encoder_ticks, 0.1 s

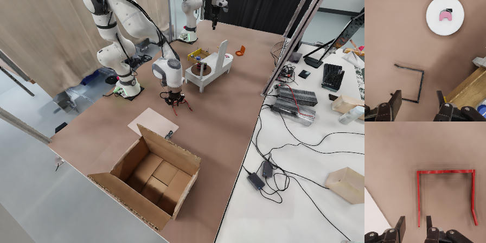R joints -16 5 12 -142 3 142 -147, 449 -548 100, -9 7 -99, 63 78 0, 34. L joints -18 -28 -13 -148 -5 120 -57, 335 337 271, 0 0 -100, 51 -86 0, 53. Camera 853 -1111 864, -31 50 -81, 86 51 -2
1870,2102,2183,430,2084,3661,372,34,1844,1730,1905,360,1985,3415,1405,53

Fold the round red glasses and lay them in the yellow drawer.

1870,2101,2184,426,2084,3662,372,34,1844,1731,1905,361,1985,3414,1405,52
